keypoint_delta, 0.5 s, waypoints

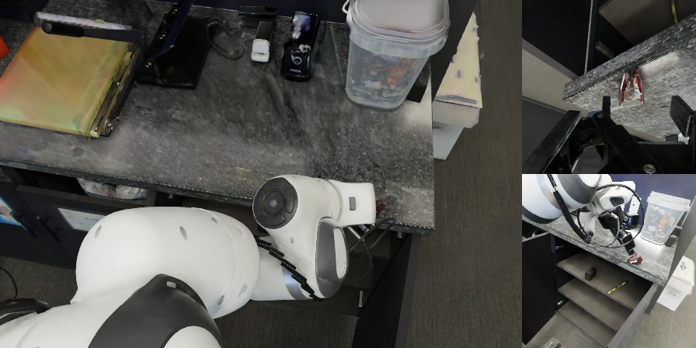R 189 781 442, 50 77 40, -62 0 78, 62. Camera 1110, 0 83 56, 100 0 0

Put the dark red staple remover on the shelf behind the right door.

R522541519504497501504498501
